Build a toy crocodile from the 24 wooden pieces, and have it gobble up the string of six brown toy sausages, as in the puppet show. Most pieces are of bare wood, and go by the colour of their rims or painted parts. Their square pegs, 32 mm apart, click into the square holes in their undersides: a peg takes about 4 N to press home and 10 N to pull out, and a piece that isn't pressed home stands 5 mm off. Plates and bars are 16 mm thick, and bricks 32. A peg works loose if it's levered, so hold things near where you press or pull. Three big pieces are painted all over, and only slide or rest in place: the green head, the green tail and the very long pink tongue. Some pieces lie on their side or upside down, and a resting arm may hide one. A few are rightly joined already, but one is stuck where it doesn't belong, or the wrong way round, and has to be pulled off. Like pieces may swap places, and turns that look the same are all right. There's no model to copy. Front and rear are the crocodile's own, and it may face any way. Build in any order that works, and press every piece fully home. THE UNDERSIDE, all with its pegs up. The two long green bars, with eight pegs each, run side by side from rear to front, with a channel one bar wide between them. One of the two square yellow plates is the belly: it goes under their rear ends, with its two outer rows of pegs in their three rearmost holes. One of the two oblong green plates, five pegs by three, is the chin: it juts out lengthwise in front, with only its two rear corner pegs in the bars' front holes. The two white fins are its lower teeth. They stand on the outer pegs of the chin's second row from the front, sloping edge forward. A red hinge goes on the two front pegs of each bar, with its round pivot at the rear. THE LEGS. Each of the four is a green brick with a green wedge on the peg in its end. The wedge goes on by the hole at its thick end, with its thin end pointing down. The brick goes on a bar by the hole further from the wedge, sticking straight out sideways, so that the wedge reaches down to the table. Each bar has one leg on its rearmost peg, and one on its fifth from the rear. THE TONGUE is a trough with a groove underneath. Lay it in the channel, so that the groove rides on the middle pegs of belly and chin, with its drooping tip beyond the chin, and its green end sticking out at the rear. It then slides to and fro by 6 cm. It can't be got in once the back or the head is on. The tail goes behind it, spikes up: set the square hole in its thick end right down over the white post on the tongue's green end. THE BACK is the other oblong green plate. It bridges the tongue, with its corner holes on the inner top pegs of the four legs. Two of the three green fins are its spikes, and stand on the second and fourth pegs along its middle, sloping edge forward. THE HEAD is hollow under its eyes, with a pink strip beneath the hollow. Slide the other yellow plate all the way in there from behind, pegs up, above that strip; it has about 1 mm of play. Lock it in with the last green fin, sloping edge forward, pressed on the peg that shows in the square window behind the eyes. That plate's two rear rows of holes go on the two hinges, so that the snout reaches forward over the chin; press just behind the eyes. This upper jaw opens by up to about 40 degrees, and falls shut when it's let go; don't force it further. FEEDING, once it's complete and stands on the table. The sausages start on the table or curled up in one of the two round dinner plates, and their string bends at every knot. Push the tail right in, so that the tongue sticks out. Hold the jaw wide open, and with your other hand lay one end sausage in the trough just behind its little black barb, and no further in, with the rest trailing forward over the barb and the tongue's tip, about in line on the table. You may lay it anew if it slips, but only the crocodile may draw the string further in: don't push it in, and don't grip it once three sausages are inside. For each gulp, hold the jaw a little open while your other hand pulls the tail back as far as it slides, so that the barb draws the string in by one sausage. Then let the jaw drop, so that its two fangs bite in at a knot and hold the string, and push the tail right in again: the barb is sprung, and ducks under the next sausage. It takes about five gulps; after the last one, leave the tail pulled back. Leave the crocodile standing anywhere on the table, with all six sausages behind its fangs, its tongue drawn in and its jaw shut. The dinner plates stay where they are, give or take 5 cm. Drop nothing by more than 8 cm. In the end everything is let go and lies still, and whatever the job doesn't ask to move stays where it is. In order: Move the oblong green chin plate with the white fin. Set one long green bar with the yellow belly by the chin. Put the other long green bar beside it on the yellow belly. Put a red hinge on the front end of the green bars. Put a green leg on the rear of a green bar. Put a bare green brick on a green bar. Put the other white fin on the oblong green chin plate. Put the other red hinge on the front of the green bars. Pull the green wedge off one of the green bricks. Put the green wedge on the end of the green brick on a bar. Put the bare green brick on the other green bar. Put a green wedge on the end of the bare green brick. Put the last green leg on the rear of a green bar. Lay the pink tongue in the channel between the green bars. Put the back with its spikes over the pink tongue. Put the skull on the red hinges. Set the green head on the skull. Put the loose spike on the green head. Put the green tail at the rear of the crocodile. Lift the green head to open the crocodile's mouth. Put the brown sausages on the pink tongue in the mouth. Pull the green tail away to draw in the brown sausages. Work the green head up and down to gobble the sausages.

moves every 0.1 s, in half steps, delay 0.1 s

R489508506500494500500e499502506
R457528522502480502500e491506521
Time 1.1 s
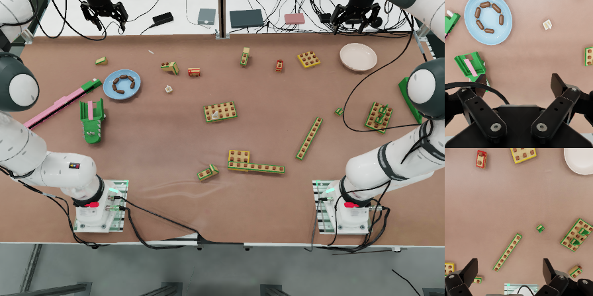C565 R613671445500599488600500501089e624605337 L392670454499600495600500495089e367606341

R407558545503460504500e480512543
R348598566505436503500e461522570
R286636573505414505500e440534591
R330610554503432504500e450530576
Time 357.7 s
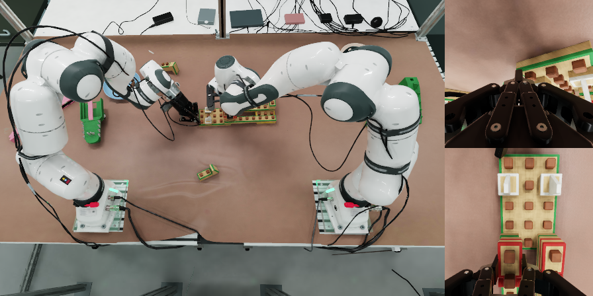C565 R504758413505600500498500600032e581626353 L467767408557574464552502585000e393625366

R499520492 L506512501
R501520494 L506512501
R503520493 L506510501
R503520493 L506510501
R503520493 L506512501
R501506496500500500490 L506512501
R500490500 L506510501
R505486495508500513490 L506512501
R513482492518502524490 L506512501
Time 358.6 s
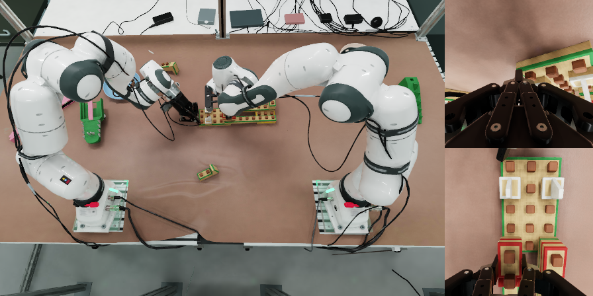C565 R503758414505600501497500600032e581625353 L467767408557574464552502585000e393625366

R520478487525502535490 L506512501
R533476477528502538490 L504512501
R537476473518500530490 L504512501
R540476470516500526490 L504512501
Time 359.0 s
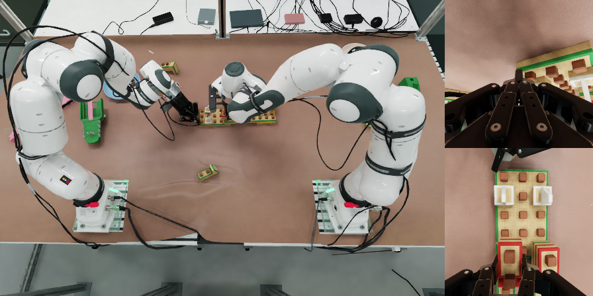C565 R503758414488598513499487599032e584622350 L467767408557574464552502585000e393625366

R538478472516502526490 L504512501
R535478477518502526490 L504512501
R531486479513502520490 L504510501
R527492478508502513490 L504510501
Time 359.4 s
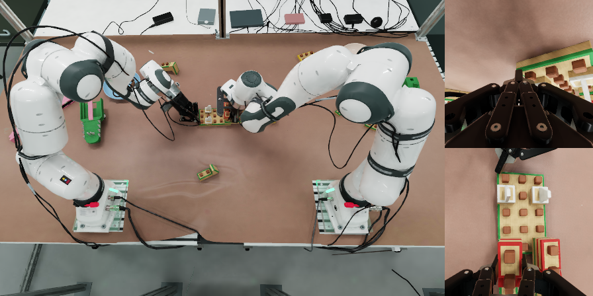C565 R506757413477595520501479598032e587619348 L467767408557574464552502585000e393625366

R522496483505502509490 L504510501
R518494485503500506490 L504510501
R512490488503500506490 L504512501
R511488490 L504510501
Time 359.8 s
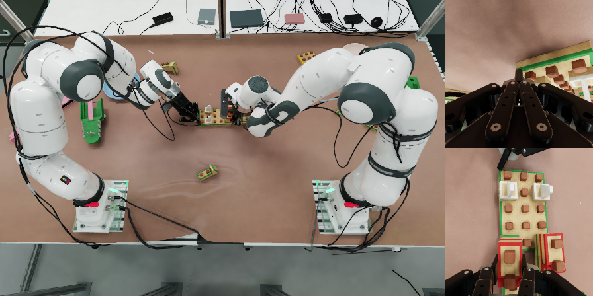C565 R507758412475594522502478598032e588618347 L467767408557574464552502585000e393625366

R511488490 L504510501
R511488490 L504510501
R511488490 L504510501
R511488490 L504510501
R509488493 L504510501
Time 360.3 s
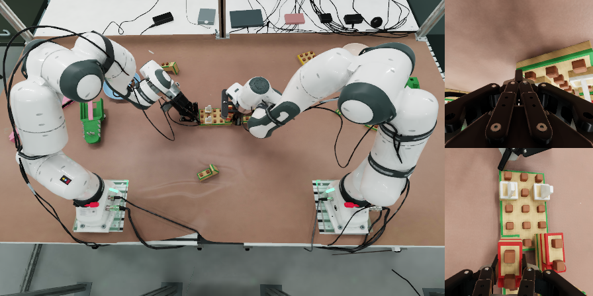C565 R508758411474594522502478597032e588618347 L467767408557574464552502585000e393625366

R505488495 L504510501
R502488500 L504510501
R498490502 L504510501
R498496502 L504512501
